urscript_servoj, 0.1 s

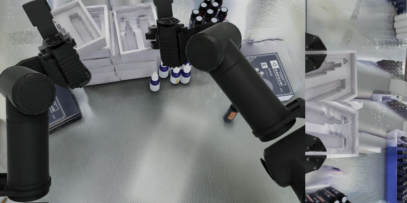R joints -57 -8 39 -69 -68 52 -48, 701 -30 202, 74 8 -67, 11 -99 0, 8. L joints -37 11 -8 -98 63 60 74, 645 266 243, 72 36 -59, 44 -90 0, 9. Camera 159 33 842, 43 -3 -90, -8 -100 0
servoj([-0.9931, -0.1431, 0.6746, -1.2106, -1.1922, 0.9050, -0.8323]) # right
rq_move(235) # right
servoj([-0.6382, 0.1892, -0.1482, -1.7069, 1.1052, 1.0429, 1.2897]) # left
rq_move(235) # left

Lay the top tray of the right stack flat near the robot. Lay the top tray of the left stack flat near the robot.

servoj([-0.9931, -0.1425, 0.6753, -1.2103, -1.1922, 0.9041, -0.8323]) # right
rq_move(250) # right
rq_move(249) # left
